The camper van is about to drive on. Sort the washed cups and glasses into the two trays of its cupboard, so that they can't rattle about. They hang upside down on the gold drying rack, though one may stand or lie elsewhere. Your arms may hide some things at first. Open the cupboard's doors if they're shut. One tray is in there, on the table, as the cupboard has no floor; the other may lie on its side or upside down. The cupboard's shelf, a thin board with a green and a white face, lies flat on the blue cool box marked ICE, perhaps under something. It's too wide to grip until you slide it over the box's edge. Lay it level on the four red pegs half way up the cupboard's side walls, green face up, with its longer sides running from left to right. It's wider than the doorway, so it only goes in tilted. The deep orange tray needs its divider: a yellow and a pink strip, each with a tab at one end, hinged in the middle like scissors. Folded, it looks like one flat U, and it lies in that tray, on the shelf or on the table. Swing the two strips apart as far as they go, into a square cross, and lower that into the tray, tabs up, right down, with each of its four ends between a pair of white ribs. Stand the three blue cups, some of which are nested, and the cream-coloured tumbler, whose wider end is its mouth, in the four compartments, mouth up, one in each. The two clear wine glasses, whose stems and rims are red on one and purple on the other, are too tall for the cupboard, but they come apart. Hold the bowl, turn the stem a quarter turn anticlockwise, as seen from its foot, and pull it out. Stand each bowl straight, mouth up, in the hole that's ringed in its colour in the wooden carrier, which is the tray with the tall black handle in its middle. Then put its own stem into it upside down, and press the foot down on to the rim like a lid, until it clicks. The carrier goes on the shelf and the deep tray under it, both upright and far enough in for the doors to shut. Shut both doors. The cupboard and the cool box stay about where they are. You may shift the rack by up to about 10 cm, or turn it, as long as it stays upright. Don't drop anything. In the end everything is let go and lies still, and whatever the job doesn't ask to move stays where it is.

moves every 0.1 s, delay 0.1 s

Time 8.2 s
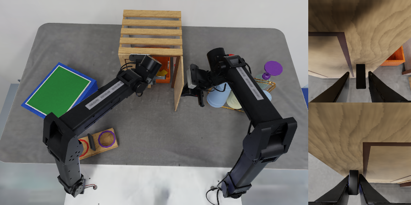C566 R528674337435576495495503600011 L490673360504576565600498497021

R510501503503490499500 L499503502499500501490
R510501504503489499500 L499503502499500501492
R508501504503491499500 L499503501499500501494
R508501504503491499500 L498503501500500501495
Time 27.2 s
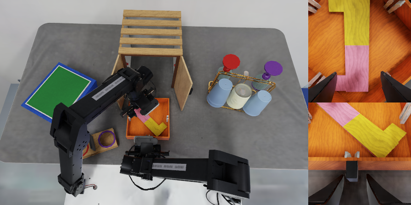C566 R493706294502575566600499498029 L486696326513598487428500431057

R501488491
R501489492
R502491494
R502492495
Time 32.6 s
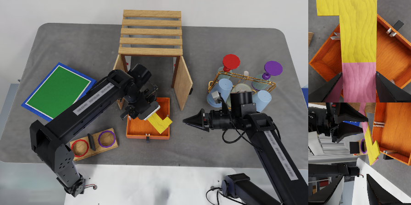C566 R526658302409540508541591508029 L493677319533594496425524438042

R496490500503498507500 L503481492502503494490
R497491500503498505500 L501484492502502495490
R498492500503498504500 L501484493502502495490
R498493500503498504500 L502484493501502495490
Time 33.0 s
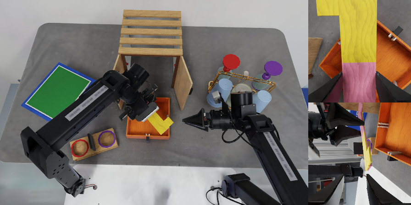C566 R525657302408538509538592509029 L494673318538593498425529440042

R498493499503498504500 L502485493501502495490
R498493499502498503500 L501485493501502495490
R499495500502499502500 L501485494501503495490
R499497500 L501486494501502496490
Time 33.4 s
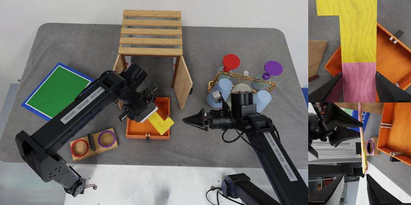C566 R525656302407535508536593510029 L494670317541591498426533441042

L500489495501502497490
L500490496
L500492496
L500492496
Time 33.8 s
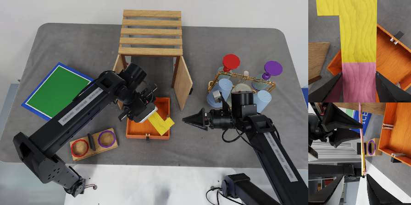C566 R525655302407535509535593512029 L494669317542591499426534442042

L500492496
L500492496
L499494497
L499496498
L499498499
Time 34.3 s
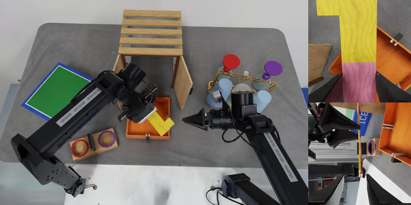C566 R525655302407535508535593512029 L494667316543590498426535443042

hold
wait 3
R495503501499500501500
R489506501
R484508503
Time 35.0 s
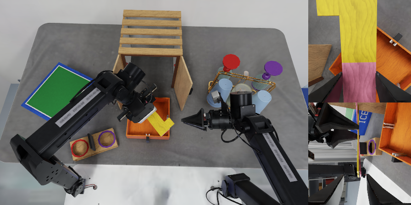C566 R523657301406533507534593511029 L494667316544590498426535443042

R481509505500501500500
R481508506
R482507507
R485505506
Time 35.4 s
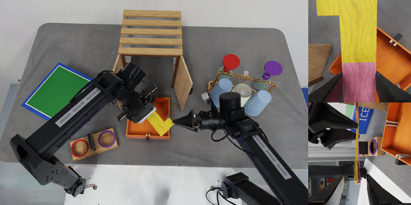C566 R515660302406533506533594511029 L494667316544590498426535443042

R488504506
R494503505501502500471
R499502504501502500471
R501501503500501499485
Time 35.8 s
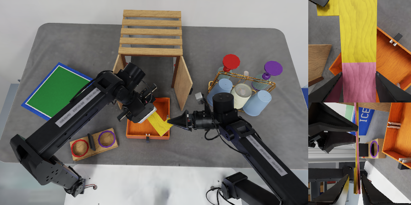C566 R512661303406533506533594511003 L494667315544590498426535443042

R501501503
R501501503
R501501503
R501501503
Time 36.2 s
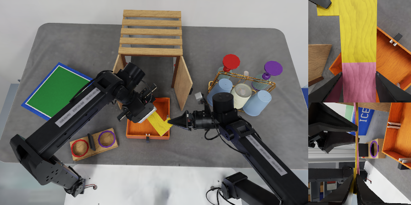C566 R512661303406533506533594511003 L494667316544590498426535443042

R501501502
hold
hold
L501500500500500500515
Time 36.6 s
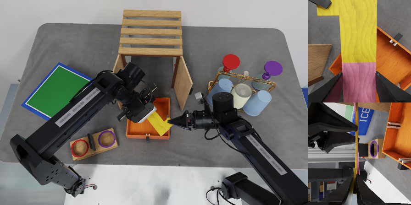C566 R512661303406533506533594511003 L494667316544590498426535443042

L501500500500500500515
L500500500500500500512
R499498498
R498498498
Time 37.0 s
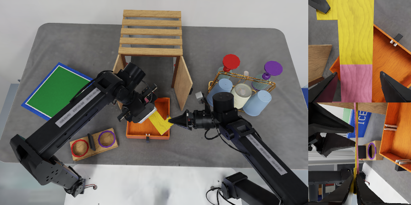C566 R513662304406534508535593510003 L495667315544590498426535443056

R498498498
R499498498
R499498499 L497494500
L494488500
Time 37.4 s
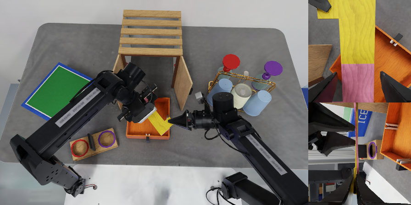C566 R512661303406534507535593510003 L494667316544590498426535443056

L489481500499499500500
L485478500498498499500
R500501499504499500499 L482481499495496498500
R501502498508497499499 L481484499493494497500
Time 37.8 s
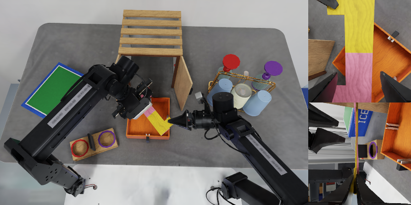C566 R512661303406534507534593511003 L490659317545589499428535441056

R501504497512495497499 L481490497490490495496
R501506496515494496499 L482493495488488493500
R502507496517493495499 L485495492487487492491
R503508497519493494499 L487497490486487493492
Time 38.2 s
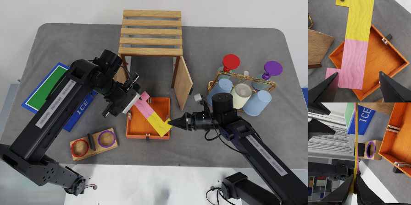C566 R512662302407535506535590527003 L483655316551586495438532428051

R503509496519492494499 L489497489486486493488
R503509496519492494499 L490497488485486492492
R503509497519492494499 L492496487485487492489
R504508497519492494499 L494495486485487492493
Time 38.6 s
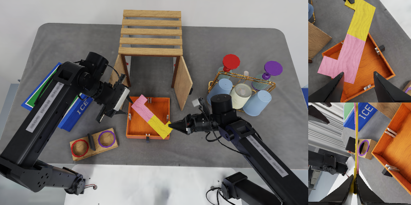C566 R513664300408540505537579550003 L478654313560579490455524414037

R504508497519491494499 L497495485485487492492
R504508496519491494499 L499495485484487492495
R505509496519491494499 L500495486484488492500
R505508497517492494498 L501496488485489493500
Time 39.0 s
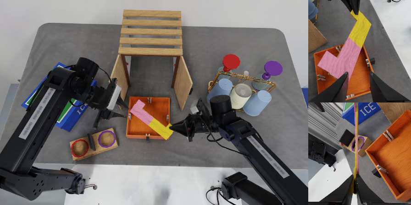C566 R514666299411545504534562571003 L476652308569571487471510405028

R504507498512494495499 L501497492490492495500
R505506498512494495499 L502498494490492495500
R506507497515492495499 L502498494488491494500
R506507496517491495498 L502498495488492494500
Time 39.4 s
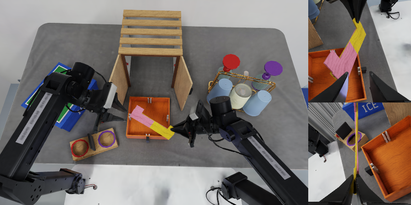C566 R515668298413549504530547583003 L476652304575565485483497402027

R507507497518490494499 L502499497490493495500
R506506498517491494498 L502499499495496497500
R505505498516491495499 L501499500498498498500
R503502498513492496498
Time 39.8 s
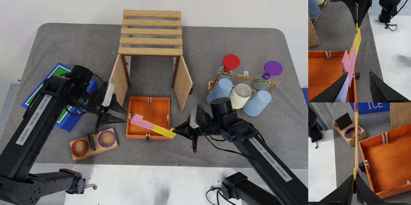C566 R517670297415553505520523595003 L477651303579559484489488401027

R501501498510493496499
R501502498506496497498
R502503499
R502503499
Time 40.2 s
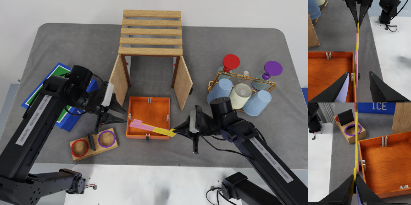C566 R517669297416555505515513598003 L477651303579559484490488401027

R502503499
R502503499
R502503499
R501503499
